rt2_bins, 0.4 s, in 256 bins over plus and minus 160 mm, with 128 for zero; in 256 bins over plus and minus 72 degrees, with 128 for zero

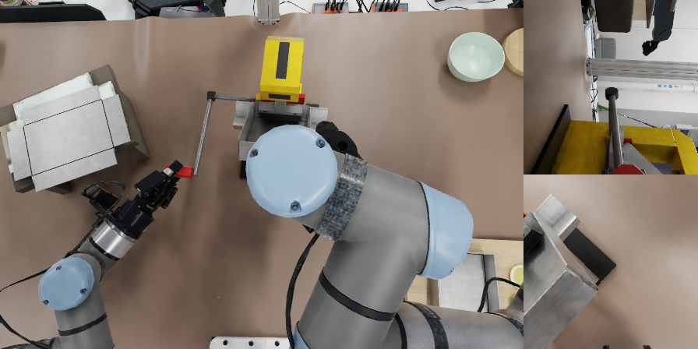R 414 -55 264, 10 -3 -99, -80 -59 -6, 32. L 497 187 147, 78 -62 -8, 9 0 100, 28. Camera 318 -35 833, 23 5 -97, 0 -100 -5

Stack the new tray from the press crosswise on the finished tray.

0 130 115 127 122 124 182 162 132 129 158 129 148 127 173
